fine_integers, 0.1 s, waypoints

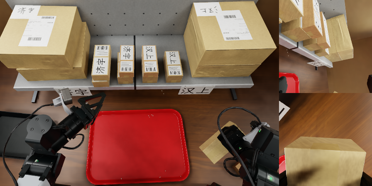R 205 -323 167, 61 -15 -78, -62 -71 -35, 63. L 288 123 262, 76 -64 -11, -11 -28 95, 93. Camera 51 0 784, 46 -1 -89, 1 -100 1
20456,-32345,16654,-26208,11498,-9932,6268,28828,12262,26163,16819,5016,8620,9264

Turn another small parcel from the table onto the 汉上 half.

23126,-24218,19357,-22378,9687,-10580,2228,25336,11438,24843,15477,4040,4570,9320
